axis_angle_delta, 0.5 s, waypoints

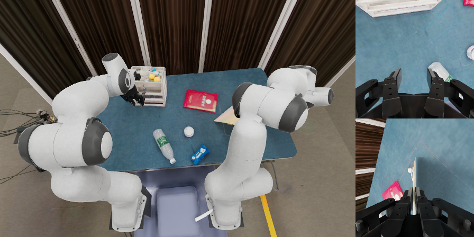R 505 -545 180, 51 44 -73, -56 -48 -68, 4. L 462 200 228, -4 -16 -99, -23 -96 16, 42. Camera -164 -34 1118, 51 1 -86, -2 -100 -2

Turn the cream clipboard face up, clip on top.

right position: 2.5 -5.9 -9.5; rotation: 0.54 -0.50 0.68 18.4; gripper: 0.0
left position: -0.1 0.0 0.0; rotation: 0.13 0.93 -0.33 0.9; gripper: 4.2
